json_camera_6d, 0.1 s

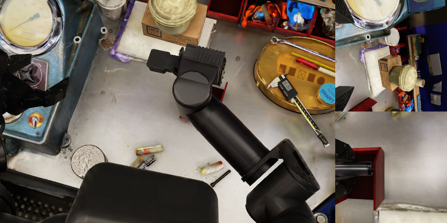R 90 -31 1126, 8 32 94, 30 -91 29, 25. L -263 -102 960, 46 -46 76, 84 50 -20, 103. Camera 1156, 0 -30 -95
{"right": {"position": [0.090, -0.031, 1.126], "rotation": [-0.950, -0.262, 0.167, 0.301, -0.910, 0.285], "gripper": 0.025}, "left": {"position": [-0.263, -0.102, 0.960], "rotation": [0.285, -0.731, -0.621, 0.842, 0.501, -0.203], "gripper": 0.103}}

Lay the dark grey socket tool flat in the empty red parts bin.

{"right": {"position": [0.088, -0.032, 1.127], "rotation": [-0.950, -0.279, 0.138, 0.308, -0.909, 0.281], "gripper": 0.014}, "left": {"position": [-0.263, -0.102, 0.960], "rotation": [0.285, -0.731, -0.621, 0.842, 0.501, -0.203], "gripper": 0.103}}
